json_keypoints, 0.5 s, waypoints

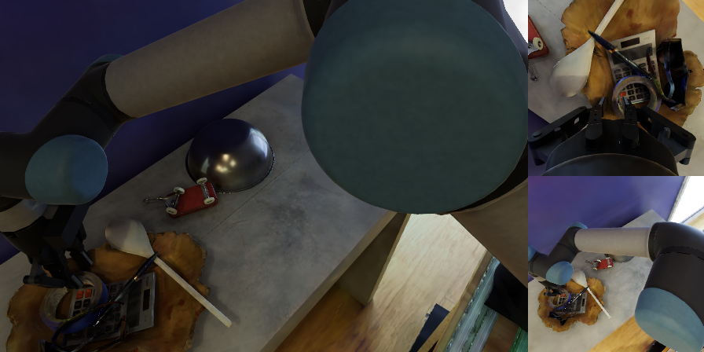R 598 426 64, -14 -6 -99, -57 82 3, 32. Camera 161 483 662, 42 -51 -75, -77 -63 0
{"arm": {"points": [614.9, 433.6, 182.4, 612.9, 405.2, 63.0, 583.3, 447.7, 64.6]}}

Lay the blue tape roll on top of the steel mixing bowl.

{"arm": {"points": [612.5, 431.4, 173.1, 600.9, 417.0, 54.2, 589.5, 433.4, 55.0]}}
